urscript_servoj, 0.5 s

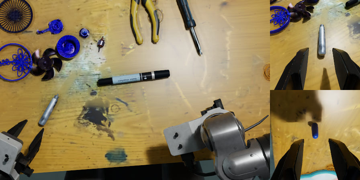R joints -51 -61 94 -58 -50 88 80, 130 -170 53, 4 -16 -99, 96 26 0, 34. L joints 31 90 -40 -23 -42 -34 20, 142 183 44, 70 -42 -57, -52 -86 -1, 33. Camera 155 -5 721, 7 -2 -100, -7 -100 2
servoj([-0.8850, -1.0573, 1.6412, -1.0036, -0.8670, 1.5302, 1.3969]) # right
rq_move(150) # right
servoj([0.5440, 1.5700, -0.6902, -0.4021, -0.7317, -0.6016, 0.3449]) # left
rq_move(153) # left

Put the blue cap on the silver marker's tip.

servoj([-0.8999, -1.0436, 1.7004, -1.0151, -0.9119, 1.5627, 1.4023]) # right
rq_move(148) # right
rq_move(148) # left
